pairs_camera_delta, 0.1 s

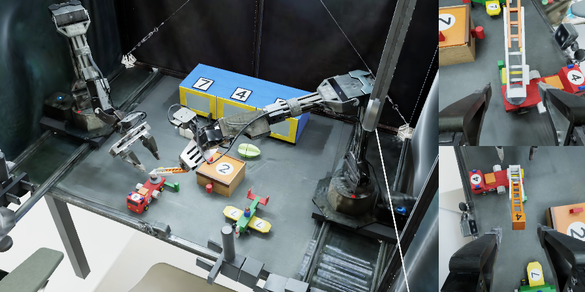R -84 42 1231, -47 36 81, 60 -54 59, 42. L -214 54 1387, 67 74 -3, -61 53 -59, 57. Camera 1076, 0 -73 -68

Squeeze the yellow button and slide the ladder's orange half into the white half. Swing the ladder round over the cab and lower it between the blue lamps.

R: position x=+0 y=+0 z=+0 rotation rx=+0.0 ry=-0.1 rz=+0.0 grip=+1 | L: position x=+2 y=+2 z=-2 rotation rx=-0.3 ry=+0.2 rz=-0.5 grip=+1
